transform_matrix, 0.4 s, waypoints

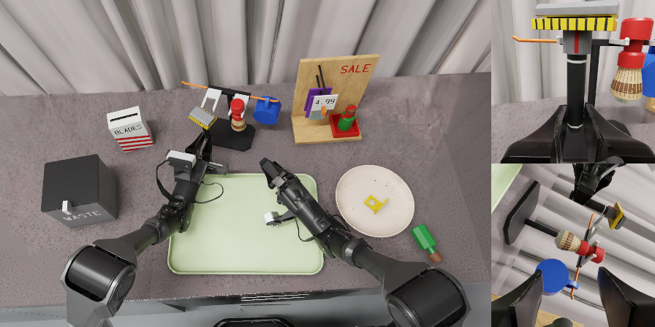R 388 -62 113, 83 56 -1, -24 37 90, 51. L 482 94 93, 95 -30 2, -30 -95 0, 15. Camera 17 -8 848, 46 0 -89, -3 -100 -2
right matrix: -0.510 -0.243 0.825 0.388 0.738 0.370 0.565 -0.062 -0.442 0.897 -0.009 0.113; gripper: 0.051
left matrix: -0.014 -0.304 0.953 0.482 0.009 -0.953 -0.303 0.094 1.000 0.005 0.016 0.093; gripper: 0.015

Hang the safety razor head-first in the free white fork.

right gripper: 0.052
left matrix: -0.013 -0.303 0.953 0.490 0.010 -0.953 -0.303 0.092 1.000 0.006 0.016 0.097; gripper: 0.000
